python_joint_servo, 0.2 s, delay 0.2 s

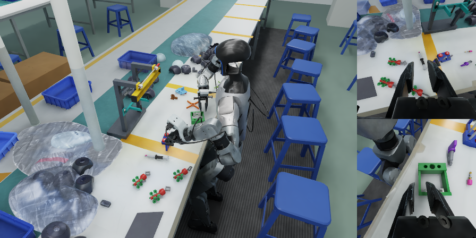R joints -66 -82 113 0 35 -41 42, 143 -152 51, -23 69 -69, 95 31 -1, 21. L joints 15 60 74 -42 -86 90 -9, 213 267 191, 79 -19 -59, -24 -97 0, 24. Camera -34 966 893, 22 -75 -63, -96 -28 0
right.servo_j([-1.156, -1.439, 1.973, -0.002, 0.605, -0.710, 0.741])
right.gripper.move(0.021)
left.servo_j([0.263, 1.044, 1.295, -0.729, -1.500, 1.564, -0.161])
left.gripper.move(0.024)

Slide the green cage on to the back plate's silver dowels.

right.servo_j([-1.099, -1.318, 1.975, -0.053, 0.509, -0.579, 0.559])
